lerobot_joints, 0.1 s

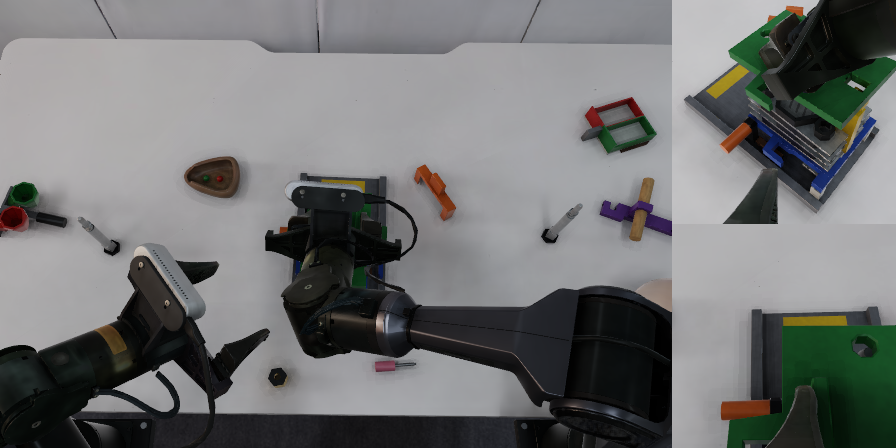R joints 71 109 -69 -61 61 110, 284 -5 185, 73 -8 -68, -9 -100 2, 62. L joints -49 41 -23 -9 22 10, 152 117 258, 49 -65 -58, -78 -62 3, 93. Camera -1 1 858, 38 0 -92, -1 -100 0
{"right_j1.pos": 70.9, "right_j2.pos": 109.1, "right_j3.pos": -69.2, "right_j4.pos": -61.0, "right_j5.pos": 61.0, "right_j6.pos": 110.1, "right_grip.pos": 62, "left_j1.pos": -48.7, "left_j2.pos": 40.6, "left_j3.pos": -22.9, "left_j4.pos": -9.1, "left_j5.pos": 21.9, "left_j6.pos": 9.6, "left_grip.pos": 94}

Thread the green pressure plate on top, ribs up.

{"right_j1.pos": 71.9, "right_j2.pos": 108.8, "right_j3.pos": -68.7, "right_j4.pos": -61.7, "right_j5.pos": 62.0, "right_j6.pos": 112.7, "right_grip.pos": 20, "left_j1.pos": -48.7, "left_j2.pos": 40.6, "left_j3.pos": -22.9, "left_j4.pos": -9.1, "left_j5.pos": 21.9, "left_j6.pos": 9.6, "left_grip.pos": 94}
